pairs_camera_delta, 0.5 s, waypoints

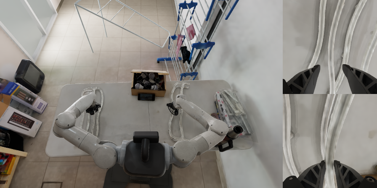R 289 117 1359, -2 26 97, -100 -10 0, 14. L -425 156 1309, -19 53 83, -94 14 -30, 40. Camera 1333, 2 -50 -87

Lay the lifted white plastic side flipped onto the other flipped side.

R: position x=+10 y=+11 z=+14 rotation rx=+0.2 ry=-0.1 rz=-2.3 grip=-14 | L: position x=-2 y=+1 z=+1 rotation rx=+0.0 ry=+0.0 rz=+0.1 grip=+1
